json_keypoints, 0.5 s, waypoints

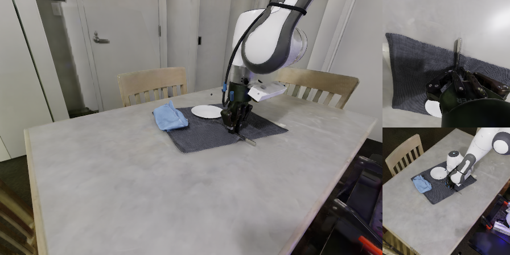R 516 33 17, 0 -1 -100, 3 100 -1, 21. Camera 201 509 310, 66 -59 -46, -65 -76 4
{"arm": {"points": [516.4, 33.3, 136.5, 515.9, 12.3, 16.6, 517.0, 53.1, 16.4]}}

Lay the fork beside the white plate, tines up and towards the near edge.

{"arm": {"points": [514.8, 33.2, 137.9, 513.9, 14.4, 17.9, 514.8, 51.1, 17.8]}}
